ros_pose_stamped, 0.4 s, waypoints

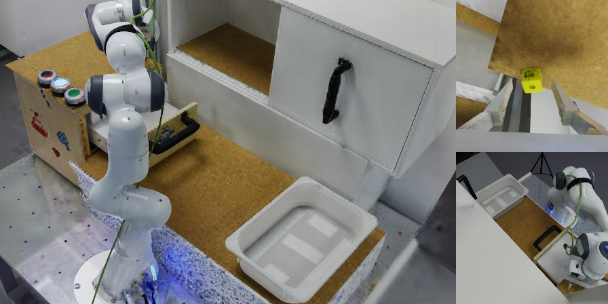R 478 478 286, 31 13 -94, -43 90 -1, 60. Camera -630 -853 1284, 59 47 -66, 65 -76 5
pose: {position: {x: 0.4776, y: 0.4778, z: 0.2865}, orientation: {x: -0.220, y: 0.961, z: 0.031, w: 0.167}}
gripper: {position: 0.0600}

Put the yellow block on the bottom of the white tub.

pose: {position: {x: 0.5012, y: 0.4925, z: 0.2521}, orientation: {x: -0.219, y: 0.960, z: 0.037, w: 0.170}}
gripper: {position: 0.0604}
